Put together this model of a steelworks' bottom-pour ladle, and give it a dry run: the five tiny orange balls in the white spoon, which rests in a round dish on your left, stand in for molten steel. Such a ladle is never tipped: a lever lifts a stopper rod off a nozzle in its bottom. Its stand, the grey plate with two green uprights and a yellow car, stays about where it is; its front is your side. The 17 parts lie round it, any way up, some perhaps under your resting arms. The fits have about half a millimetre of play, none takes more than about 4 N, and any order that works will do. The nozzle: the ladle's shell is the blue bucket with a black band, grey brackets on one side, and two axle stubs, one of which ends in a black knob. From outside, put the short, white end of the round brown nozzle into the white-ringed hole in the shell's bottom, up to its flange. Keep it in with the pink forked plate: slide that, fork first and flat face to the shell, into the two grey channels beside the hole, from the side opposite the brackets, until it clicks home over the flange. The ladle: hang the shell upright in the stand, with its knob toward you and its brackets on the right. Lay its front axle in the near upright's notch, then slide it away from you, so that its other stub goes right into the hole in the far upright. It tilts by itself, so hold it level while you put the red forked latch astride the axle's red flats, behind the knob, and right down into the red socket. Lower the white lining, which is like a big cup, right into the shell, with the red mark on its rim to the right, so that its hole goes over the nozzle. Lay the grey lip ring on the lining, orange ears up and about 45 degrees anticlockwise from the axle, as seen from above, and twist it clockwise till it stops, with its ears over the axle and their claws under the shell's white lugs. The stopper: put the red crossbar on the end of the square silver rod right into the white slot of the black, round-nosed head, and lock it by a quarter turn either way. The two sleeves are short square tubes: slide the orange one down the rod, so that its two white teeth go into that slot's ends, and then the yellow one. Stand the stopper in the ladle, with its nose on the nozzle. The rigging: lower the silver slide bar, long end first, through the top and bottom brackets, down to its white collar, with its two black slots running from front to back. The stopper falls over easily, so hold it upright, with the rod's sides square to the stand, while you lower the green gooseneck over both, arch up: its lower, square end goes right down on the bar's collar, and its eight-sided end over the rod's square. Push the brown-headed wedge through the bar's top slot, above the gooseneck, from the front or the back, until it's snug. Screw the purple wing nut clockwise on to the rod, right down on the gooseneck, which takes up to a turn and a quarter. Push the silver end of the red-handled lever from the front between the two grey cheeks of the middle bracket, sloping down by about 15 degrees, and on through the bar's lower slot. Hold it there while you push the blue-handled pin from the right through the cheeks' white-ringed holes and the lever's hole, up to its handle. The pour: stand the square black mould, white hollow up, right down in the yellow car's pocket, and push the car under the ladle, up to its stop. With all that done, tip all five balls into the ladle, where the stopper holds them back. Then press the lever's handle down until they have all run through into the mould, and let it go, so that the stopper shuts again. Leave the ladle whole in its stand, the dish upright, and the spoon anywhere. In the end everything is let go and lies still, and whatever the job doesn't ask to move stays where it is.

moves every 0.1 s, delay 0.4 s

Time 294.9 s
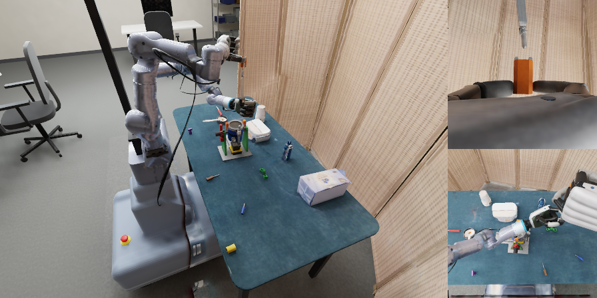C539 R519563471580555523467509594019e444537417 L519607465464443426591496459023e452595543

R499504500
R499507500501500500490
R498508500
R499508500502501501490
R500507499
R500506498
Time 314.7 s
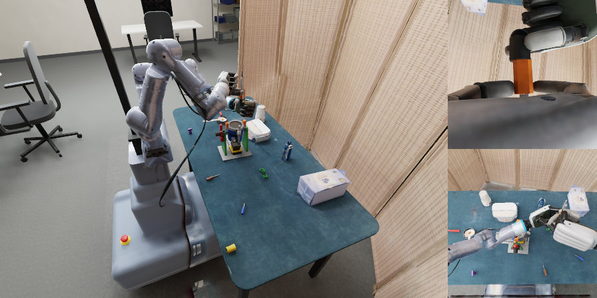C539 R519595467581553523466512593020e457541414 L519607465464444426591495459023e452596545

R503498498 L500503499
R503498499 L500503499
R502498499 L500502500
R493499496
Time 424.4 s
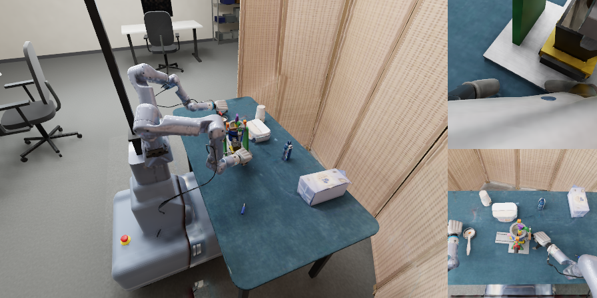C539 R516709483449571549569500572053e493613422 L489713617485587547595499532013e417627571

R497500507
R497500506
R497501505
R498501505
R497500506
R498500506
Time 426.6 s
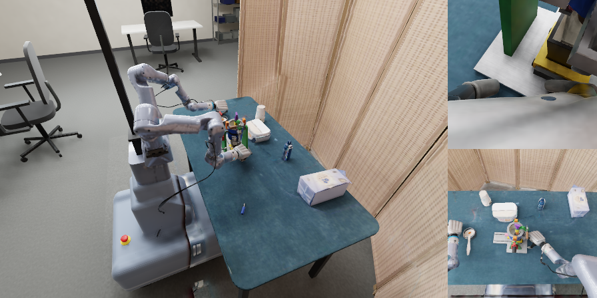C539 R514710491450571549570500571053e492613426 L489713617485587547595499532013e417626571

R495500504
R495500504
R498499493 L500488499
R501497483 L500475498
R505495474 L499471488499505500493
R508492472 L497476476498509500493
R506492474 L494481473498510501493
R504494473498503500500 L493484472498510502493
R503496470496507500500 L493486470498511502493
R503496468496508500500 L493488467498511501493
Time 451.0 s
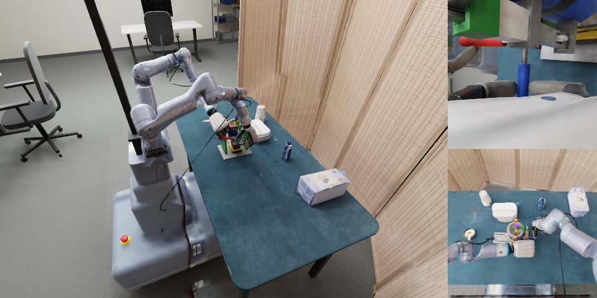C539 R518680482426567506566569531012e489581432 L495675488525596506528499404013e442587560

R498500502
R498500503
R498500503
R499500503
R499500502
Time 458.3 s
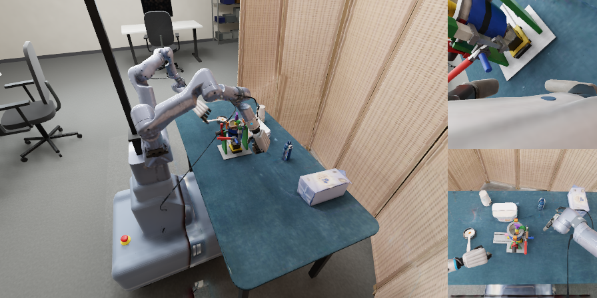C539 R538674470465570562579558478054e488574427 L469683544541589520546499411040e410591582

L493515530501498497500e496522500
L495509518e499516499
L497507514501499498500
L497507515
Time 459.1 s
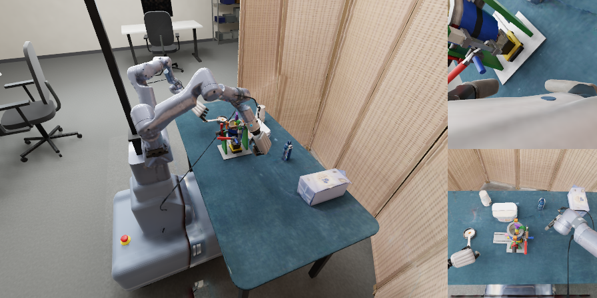C539 R540674468472570565578556473054e488573427 L464692563544586526550500413040e406604582

L498503505
L499503505500500499500
L499503506
L499503506500500499500
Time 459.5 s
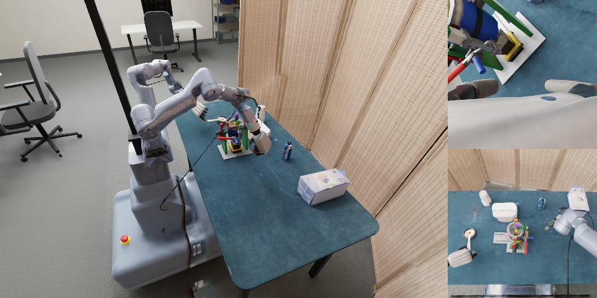C539 R540674468472570565578556473054e488573427 L463694568545585527551501414040e404608582

L500501503
hold
hold
hold
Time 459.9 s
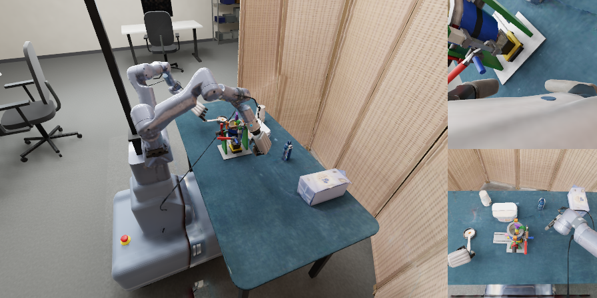C539 R540674468472570565578556473054e488573427 L463695571545585528551501414040e403610582

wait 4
L503505501
L505510502
L506510502
L505507502
L505505503
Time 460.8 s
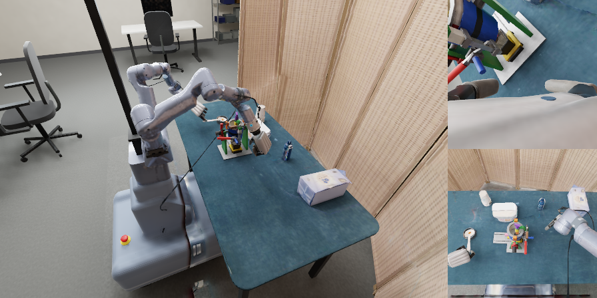C539 R540674468472570565578556473054e488573427 L463696571546584528551500414040e403612581

L504506503
L503503502
L503503501
L504505502
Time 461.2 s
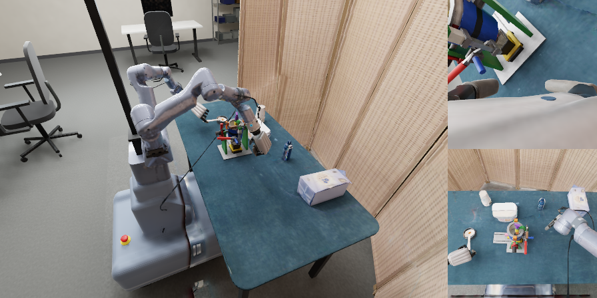C539 R540674468472570565578556473054e488573427 L465699572546585527551500414040e404617580

L504505502
L502502501
hold
L501499501500500499487
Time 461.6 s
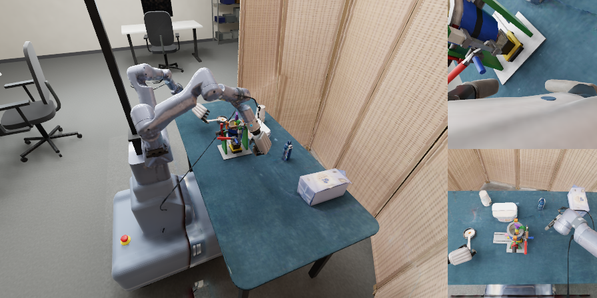C539 R540674468472570565578556473054e488573427 L466701573546585527551500414040e404621578

L501499501500500499487
hold
hold
hold
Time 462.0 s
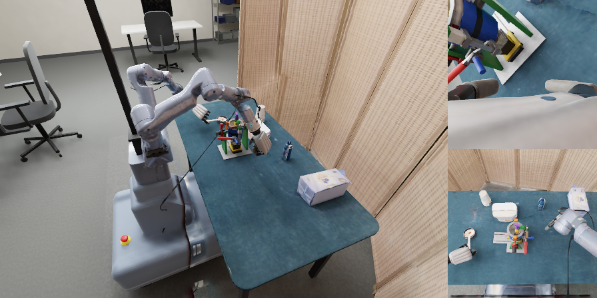C539 R540674468472570565578556473054e488573427 L466702573546584527551500414040e404623577

hold
L500500500500500500491
L500500500500500500491
hold
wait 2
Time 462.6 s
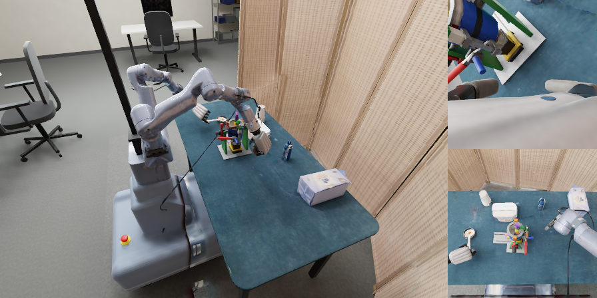C539 R540674468472570565578556473054e488573427 L466702573546584527551500414032e404623577

hold
L500500500500500500494
L500500500500500500494
hold
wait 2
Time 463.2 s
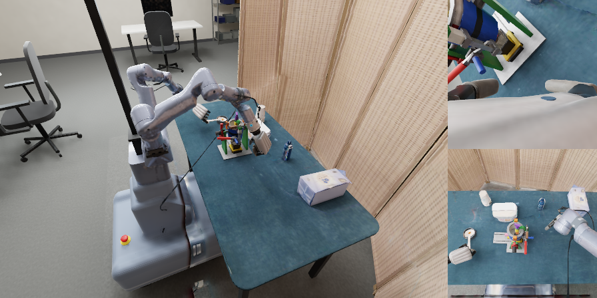C539 R540674468472570565578556473055e488573427 L466702573546584527551500414023e404623577

hold
L500500500500500500484
L500500500500500500484
L500500500500500500486
L500500500500500500486
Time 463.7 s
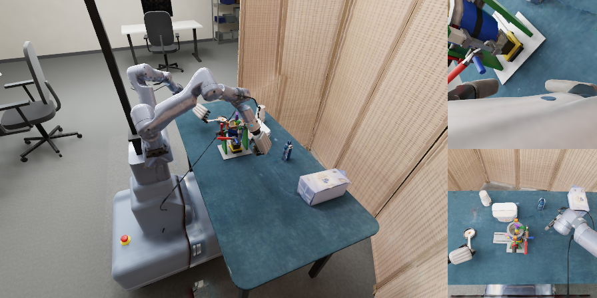C539 R540674468472570565578556473055e488573427 L466702573546584527551500414020e404623577

L500500500500500500486
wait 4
L499494499502500495490
L499488499503501490490
L498487500504501489490
L499489500506500488490
L498494499503500494490
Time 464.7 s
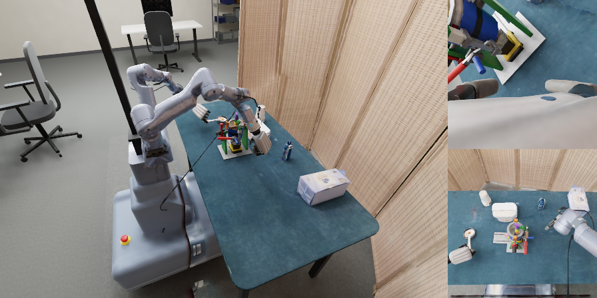C539 R540674468472570565578556473055e488573427 L467701573548583528551500414020e404623577

hold
hold
hold
hold
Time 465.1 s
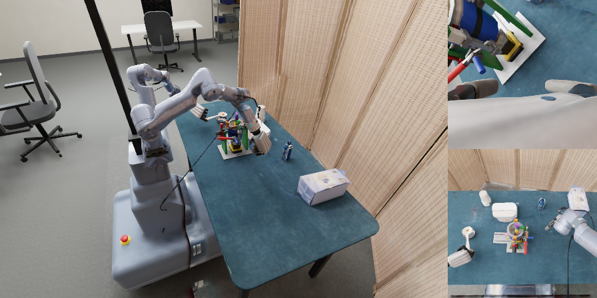C539 R540674468472570565578556473055e488573427 L466697573560573533550499413020e401622578

L501494497
L502489494499502500490
L503484493500504500490
L503481491500505500490
L504474488500505500490
L504469486500506500490
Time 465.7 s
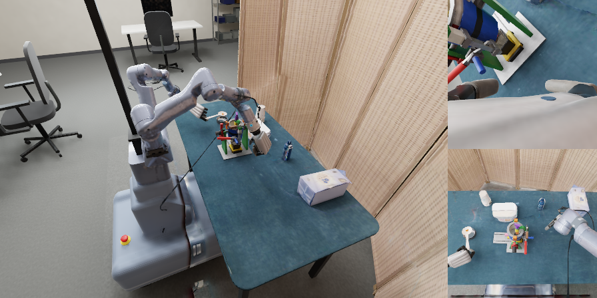C539 R540674468472570565578556473055e488573427 L466695572561572533549498413019e401620579

L505466485500507500490
L505466485501508500490
L505467484501508500490
L506468483500508500490
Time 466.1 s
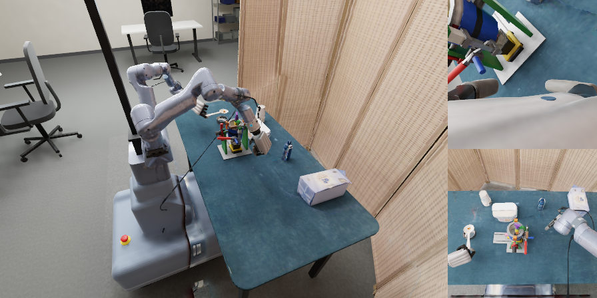C539 R540674468472570565578556473055e488573427 L468686568563572528543497410019e404610582

L507470481500509500490
L508470479501510499490
L510473476501511500490
L511475474500511500490
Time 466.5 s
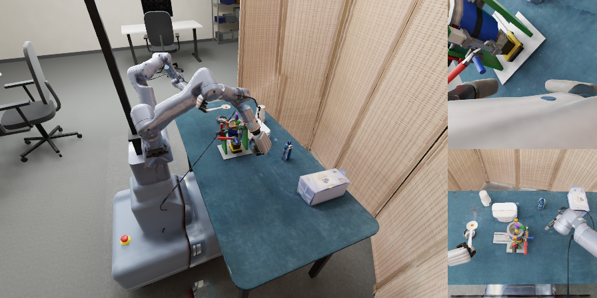C539 R540674468472570565578556473055e488573427 L470672561566572521533497406019e408596582

L513479472500512499490
L513482470500513499490e523488488
L508489482501508500490e517493491
L506495483500505500490
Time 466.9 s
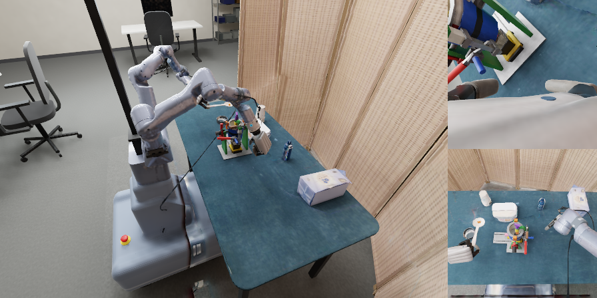C539 R540674468472570565578556473055e488573427 L474660552568572512520497402019e413586580

L507497477500505500490
L506500473500505500490
L503504475
L501505486
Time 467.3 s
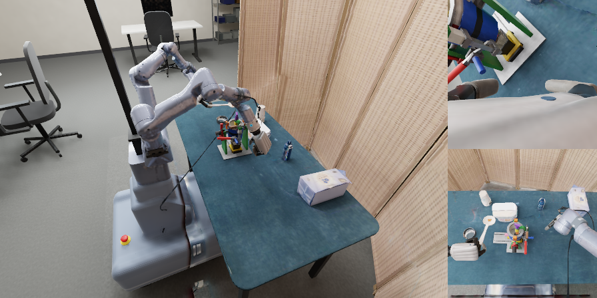C539 R540674468472570565578556473055e488573427 L478654543570572502506497400019e419582577

L501504488
L502505488
L501505486
L501503492
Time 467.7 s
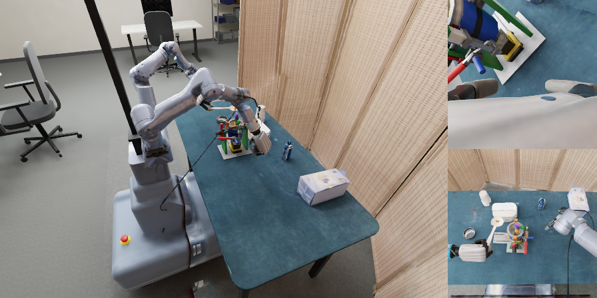C539 R540674468472570565578556473055e488573427 L480654533569572498501497400019e422580575

L501503494
L502503494
L501503492
L501503492
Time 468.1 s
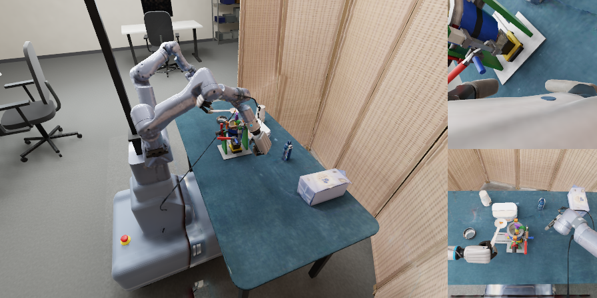C539 R540674468472570565578556473055e488573427 L480656529569572498501497400019e423580574

L501503492
L501503493
L501501496
L501501498
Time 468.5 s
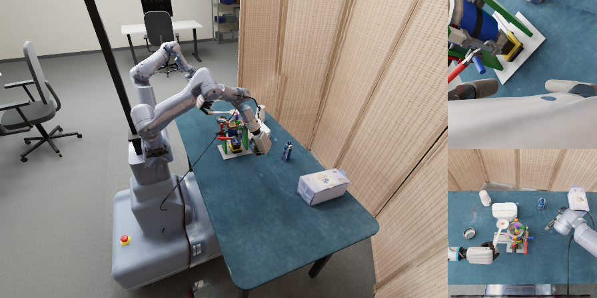C539 R540674468472570565578556473055e488573427 L481657526569572498501497400019e424580574

hold
hold
hold
hold
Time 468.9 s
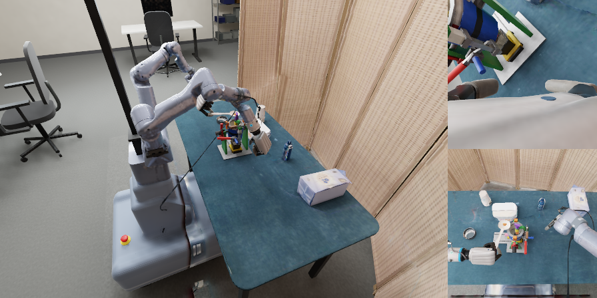C539 R540674468472570565578556473055e488573427 L481658524569572498501497400019e425580573

L501501497505501500490
L500501495510502501490
L499501495513502501490
L498502495513501501490
L499500497514501501490
L500498499516500501490
L500497500517500501490
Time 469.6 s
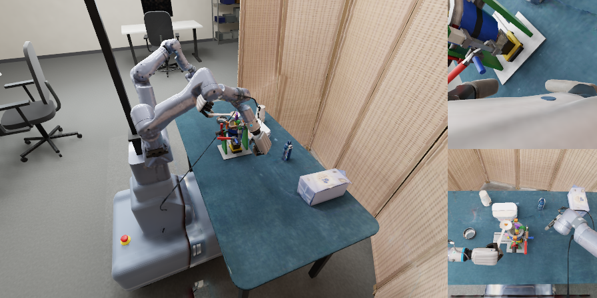C539 R540674468472570565578556473055e488573427 L481658522569572504499506400019e425575571

L499497500516500501490
L500497501514500500490
L500497501513500500490
L500498500511500500490
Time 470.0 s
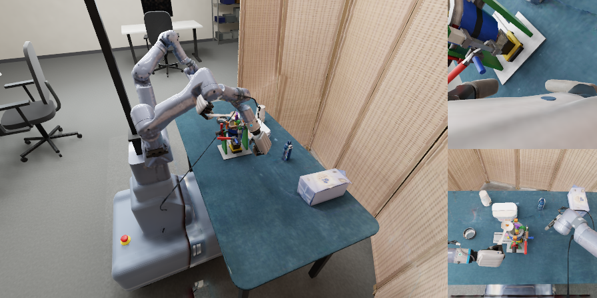C539 R540674468472570565578556473055e488573427 L481658521568571518498526404019e425564565

L500498500510500500490
L500499500510500501490
L501498500510500500490
L501498500510500500490
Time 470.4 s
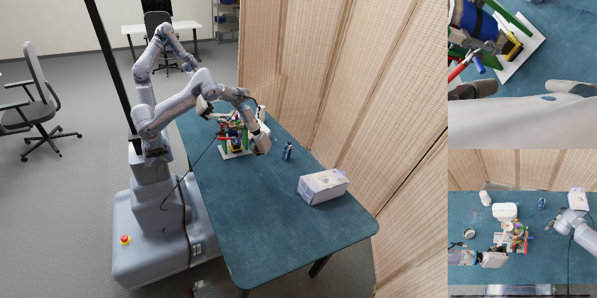C539 R540674468472570565578556473055e488573427 L481657520567567531497544410019e423554559

L500499500510500500490
L500498500511501500490
L500499500511500500490
L501498499510501500490
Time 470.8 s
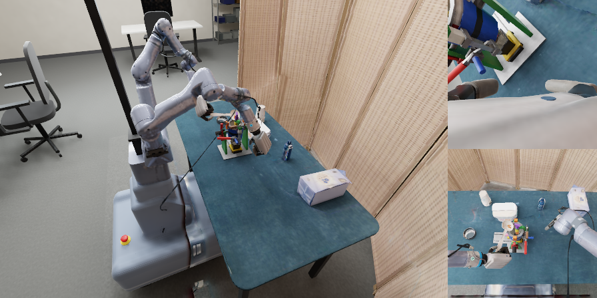C539 R540674468472570565578556473055e488573427 L481656519566563540497556417019e422549553

L500499499510500500490
L501499499510501500490
L500499499510501500490
L501499499511501500490
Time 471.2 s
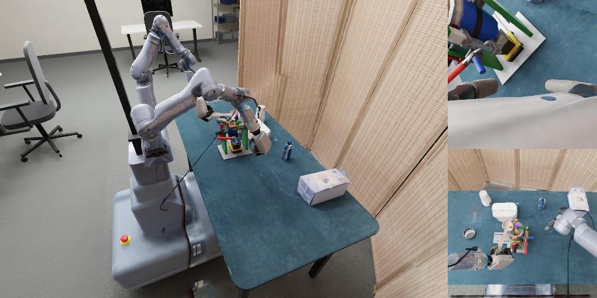C539 R540674468472570565578556473055e488573427 L481655519565558549496567426019e422545546

L501499499510500500490
L501499498511501500490
L501500498512501500490
L501500499508501500490
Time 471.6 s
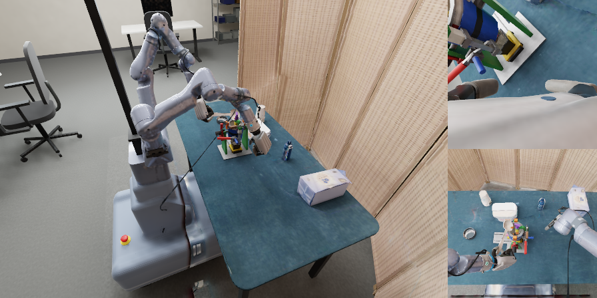C539 R540674468472570565578556473055e488573427 L481655518565551556495577436019e423542537

L502499501503501500490e500499488
L502499502
hold
hold
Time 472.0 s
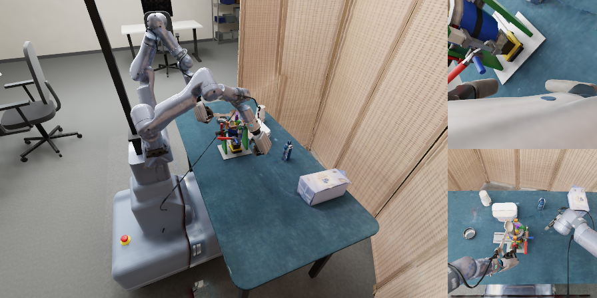C539 R540674468472570565578556473055e488573427 L481655516565543563494585447019e424540525

hold
hold
hold
hold
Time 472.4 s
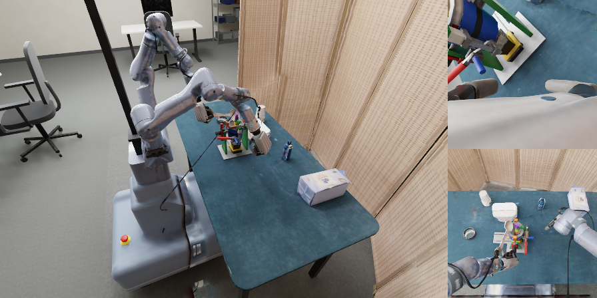C539 R540674468472570565578556473055e488573427 L481655517565542563494586449019e424540523

hold
L500493510494499499490
L499486519487499499490
L497488530483498499490
L497494534482499499490
L496500538482498500490
L496502537481498500490
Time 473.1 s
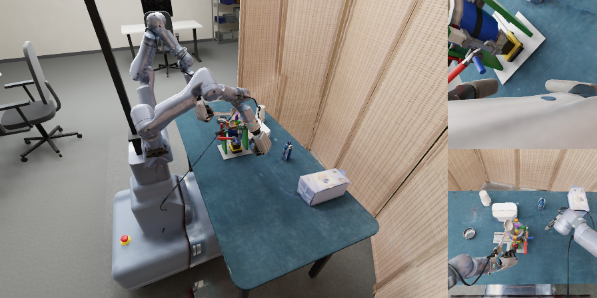C539 R540674468472570565578556473055e488573427 L481653519566545560494583444019e422540528

L497502523488498500490
L496505521489498500490
L495508526484498499490
L496507524489497500490
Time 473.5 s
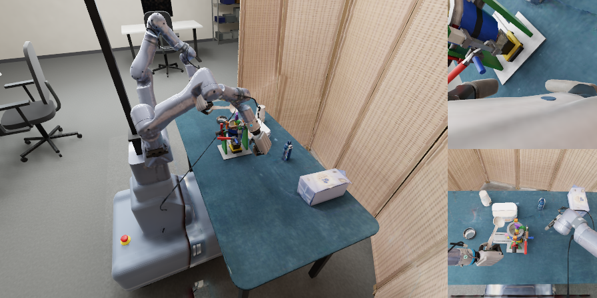C539 R540674468472570565578556473055e488573427 L480651533566558548496566425019e418544548

L495511518489496499490
L494517520486494497490
L494516520491494499490
R486496505 L495516512492494499490
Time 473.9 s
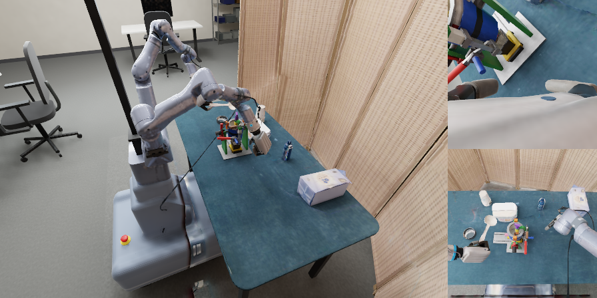C539 R540674468472570565578556473055e488573427 L478653544566564539499552415019e419552558

R472493510 L496519511490492497490
R470493510499499500500 L493523514491491498490
R471494509 L494523512491491498490
R469493510498500499500 L494525512491491497490
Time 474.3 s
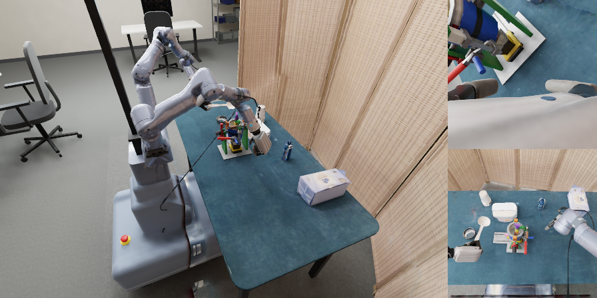C539 R539673468472570565578556472055e487573427 L476659551566567533506539408019e420562567

R471494510 L493524511492491497490
R472495511 L493524511491491498490
R470496513 L494525512490490497490
R471497513e494496507 L494524512492491497490
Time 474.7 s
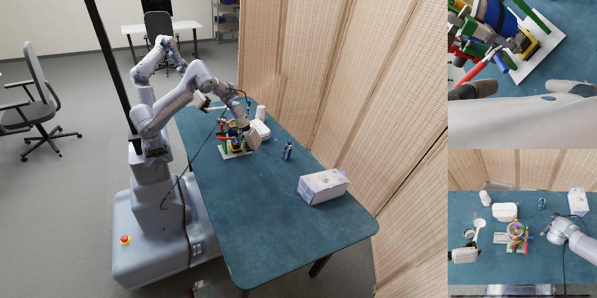C539 R527671472473570566578556472055e483566429 L474668556565569533519527406019e419575574

R472500516e496500508 L494524512492491498490
R472503519500499501500 L494525513491490498490
R473504520 L494523512491491498490
R485503510 L494522514491492503490
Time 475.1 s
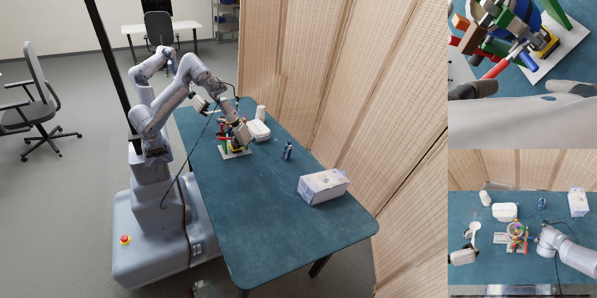C539 R515668477474571565578555471055e478562434 L471678561563570533532515406019e415590580

R495501502 L496520516492492506490
L498515514495494505490
L499513510496497505490
L500512509496498506490
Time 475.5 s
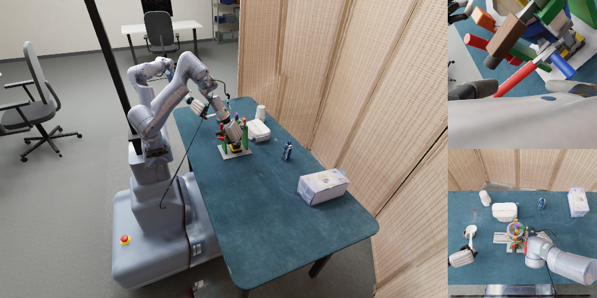C539 R505669484473571565578556472055e476563438 L468688566560574532544503410019e409606581

L499511508497498506490
L499507505499499503490
L499506502
L499507500
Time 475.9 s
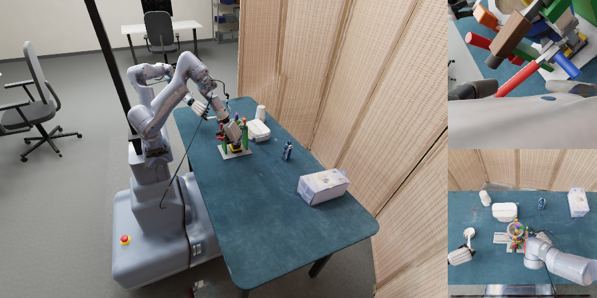C539 R504669484472571565578556472055e476563439 L467695571550581529550500413019e408613580

L499508500
L500507500
L500506500
L500506500
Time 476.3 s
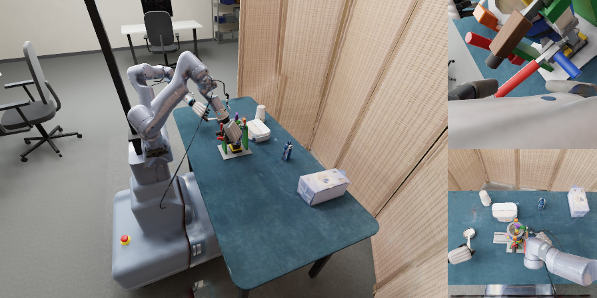C539 R504669484472571565578556472055e476563439 L467698573547584528551500414019e407617579

L500504500
hold
hold
hold
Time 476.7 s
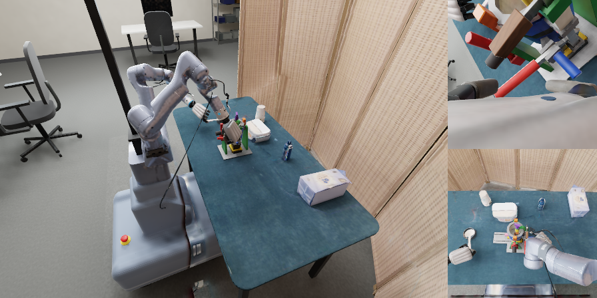C539 R504669484472571565578556472056e476563439 L466701573547584528551501414019e407621578

hold
R498502499501499500500 L500500500500499500514
R496504498 L500500500500500500509
R497505497
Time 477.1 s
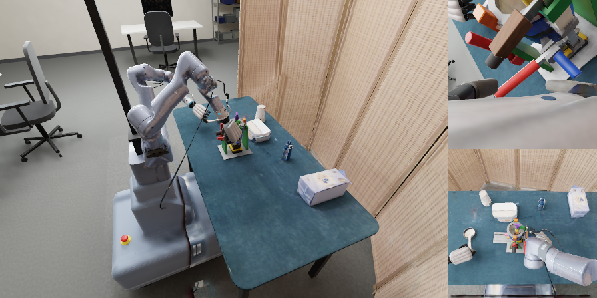C539 R504669484472571565578556472056e476563439 L467702573547584528551500414019e407622577

R499504496
R499505497
R498506498
R499504499
R499504499 L500500500500500500517
